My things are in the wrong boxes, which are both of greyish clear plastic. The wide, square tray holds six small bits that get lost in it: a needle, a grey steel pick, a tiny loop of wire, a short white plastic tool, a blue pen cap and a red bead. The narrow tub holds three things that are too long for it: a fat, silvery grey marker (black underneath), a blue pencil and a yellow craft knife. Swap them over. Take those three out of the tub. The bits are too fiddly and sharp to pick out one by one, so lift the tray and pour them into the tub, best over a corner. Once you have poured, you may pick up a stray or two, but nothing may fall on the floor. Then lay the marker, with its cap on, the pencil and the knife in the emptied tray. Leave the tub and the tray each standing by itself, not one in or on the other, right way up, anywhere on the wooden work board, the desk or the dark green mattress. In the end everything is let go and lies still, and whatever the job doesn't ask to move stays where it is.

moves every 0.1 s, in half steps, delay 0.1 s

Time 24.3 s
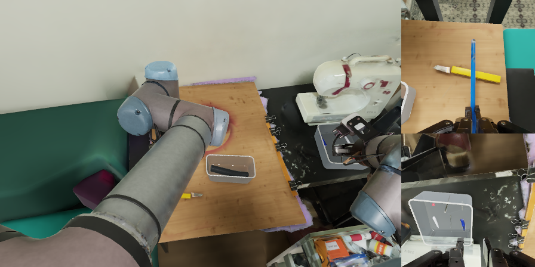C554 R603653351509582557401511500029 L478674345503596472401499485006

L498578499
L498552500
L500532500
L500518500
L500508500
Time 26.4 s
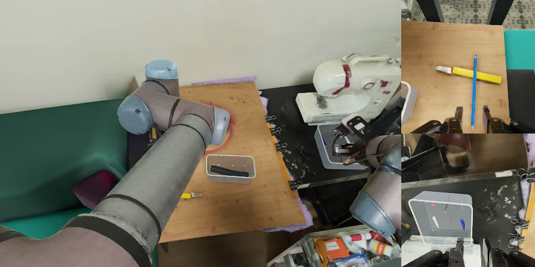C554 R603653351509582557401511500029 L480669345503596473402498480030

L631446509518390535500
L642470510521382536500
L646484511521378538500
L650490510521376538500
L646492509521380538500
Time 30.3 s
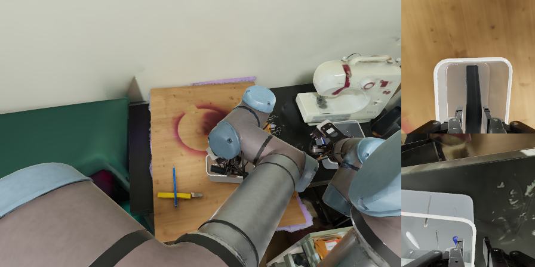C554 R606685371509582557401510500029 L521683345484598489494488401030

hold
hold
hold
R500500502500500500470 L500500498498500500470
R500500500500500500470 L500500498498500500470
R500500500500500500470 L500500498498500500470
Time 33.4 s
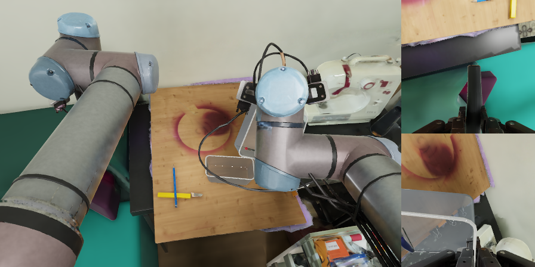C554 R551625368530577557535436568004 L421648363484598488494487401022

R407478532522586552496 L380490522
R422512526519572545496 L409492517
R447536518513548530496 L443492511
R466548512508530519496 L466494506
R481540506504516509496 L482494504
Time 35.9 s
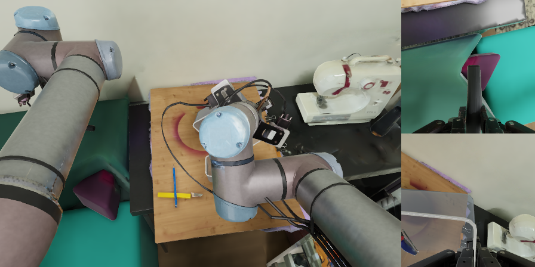C554 R535627363535563570577439517004 L402647366484598489494487401021

R498496464526500498496
R497496468524500498496
R497496470522500499496
R497498470520500499496
R497498470520500499496
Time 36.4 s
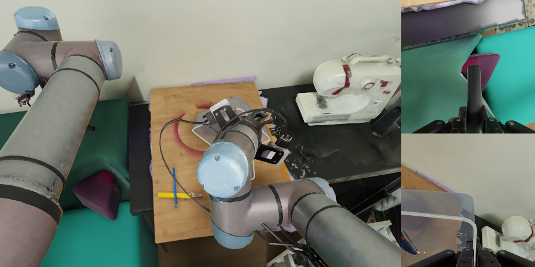C554 R535627358535552578577436508004 L402647366484598489494487401021

R497498470520500499496
R497498470520500499496
R498498472520500499496
R498498472520500499496
R497498470520500497496
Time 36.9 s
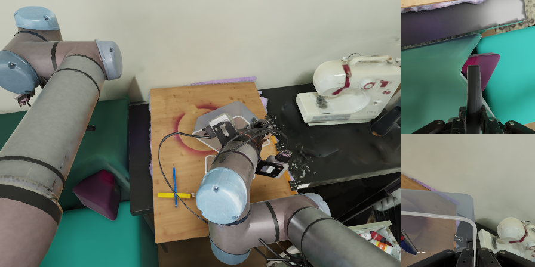C554 R535627354535545582576436502004 L402647366484598489494487401021

R497500470520500497496
R497500468522500497496
R496500466522500499496
R496502456528500498496
R496506448533500499496
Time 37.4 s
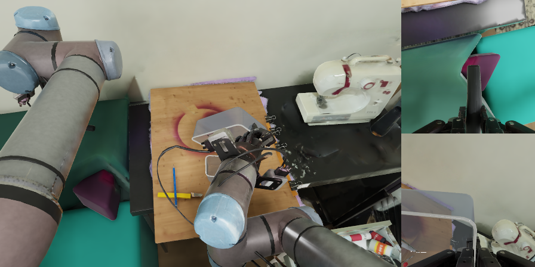C554 R534627349536534587576435495004 L402647366484598489494487401021

R496508439538500497496
R495512433543500498496
R496512437538500497496
R496512446534500498496
R497508460524500498496
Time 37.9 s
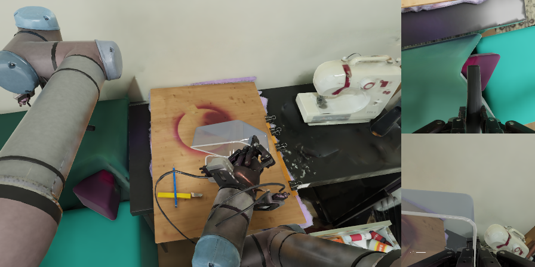C554 R534628341536517592575436482004 L402647366484598488494487401021

R498504474516500500496
R499482486508498500496
R498462492
R486438509496488482496
R474418522490478467496
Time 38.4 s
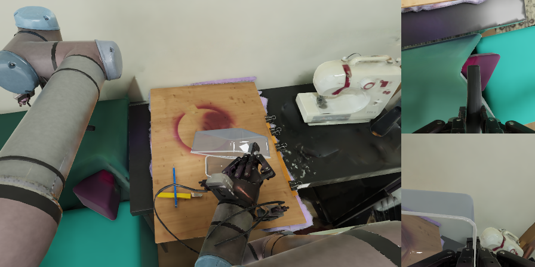C554 R533627337536509593575438478004 L402647366484598488494487401021

R454426541483464442496
R439438555476452423496
R429460566473442410496
R422480571469438402496
R419502574468434399496
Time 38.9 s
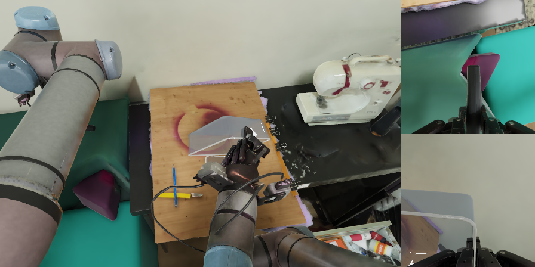C554 R527618343520511597555417498004 L402647366484598488494487401021

R419518574468434397496
R419528574468432397496
R419532574468432397496
R419534574468432397496
R419532574468432397496
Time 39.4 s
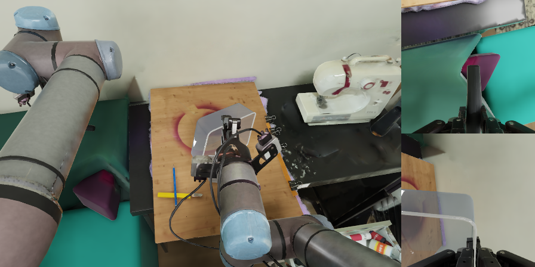C554 R514622355495525597501403525004 L402647366484598488494487401021

R419536574468432397496
R421540574468432397496
R420550572466432397496
R418560572466432397496
R418578572465432395496
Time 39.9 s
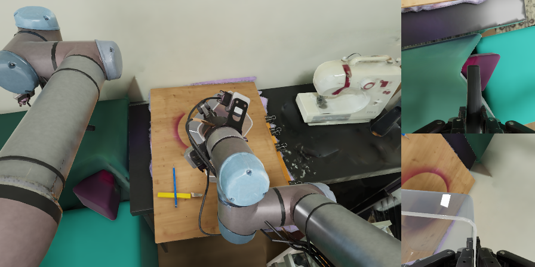C554 R503628366483548586442424531004 L402647366484598488494487401021

R420592572465432395496
R420610572465432395496
R422624571465430395496
R426642569466434399496
R427658568468436405496
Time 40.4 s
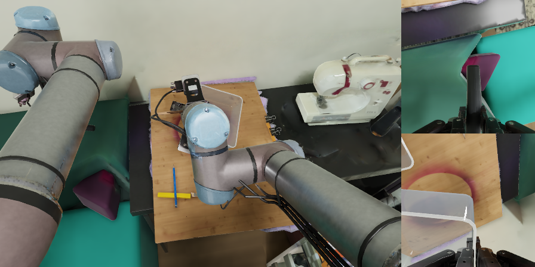C554 R491643377488571569405472513004 L402647366484598489494487401021

R444666552475450426496
R459670536482464447496
R474654522488478468496
R484634512494488483496
R491602506498494492496
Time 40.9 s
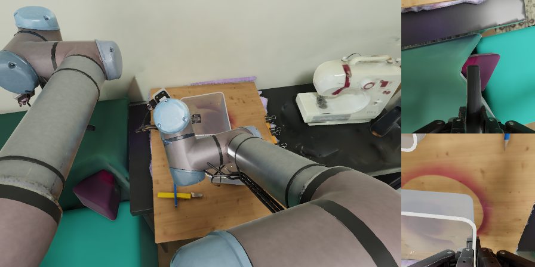C554 R484667384501581558401508490004 L402647366484598489494487401021

R495576503
R497548503
R498530500
R498516500
R498508500
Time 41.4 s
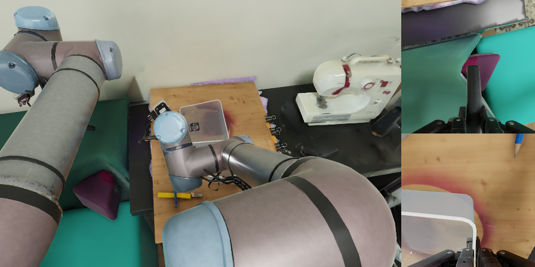C554 R483678385502582558401510488004 L402647366484598489494487401021

hold
hold
hold
hold
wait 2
R500498500500500500521
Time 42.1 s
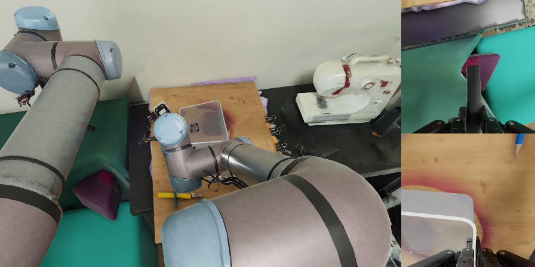C554 R483679385502582558401510488004 L402647366484598489494487401021

R500498500500500500521
R500498500500500500521
R500498500500500500521
R500484490500500500508
R499468480
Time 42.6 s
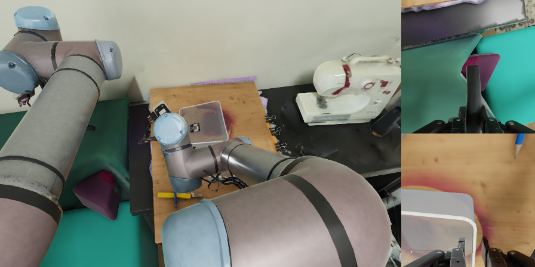C554 R483679385502582558401510488025 L402647366484598489494487401021

R499432461
R500402445
R503360444
R506326445
R552332449 L517500504500506498490
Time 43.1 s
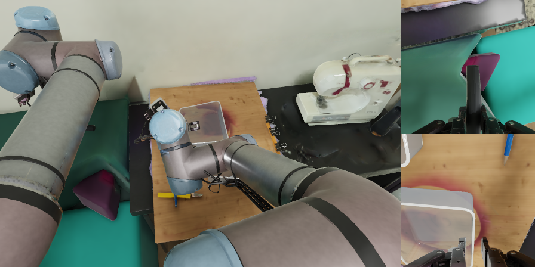C554 R483668379502582558401510488025 L402647366484598489494487401021

R598348453 L535500508499514496490
R650388455 L578500519496530493490
R687426457 L615500529495544489490
R710454458 L657500540494560485490
R720470459 L690500548494572483490
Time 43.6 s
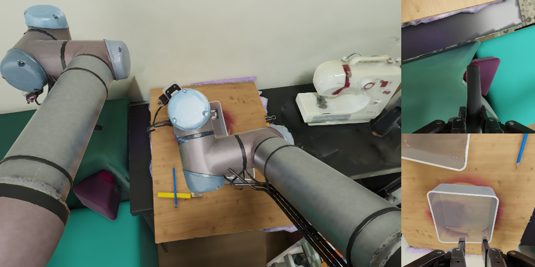C554 R498647373502582558401510488025 L409647368485598489484487402021

R727478460 L712502554494580481490
R729482459 L724504555491586479490
R731484459 L730504555491588479490
R731484459 L733504557491590479490
R731484459 L735504556491590479490
